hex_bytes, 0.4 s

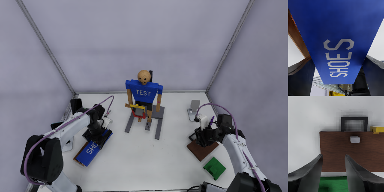R 318 725 351, -32 81 49, 85 1 53, 40. L -281 750 339, 0 100 0, 89 0 -46, 76. Camera 836, 0 72 69, 100 0 0

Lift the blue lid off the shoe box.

92069F6E976E92C8698D87D99BF9288067E67F2373
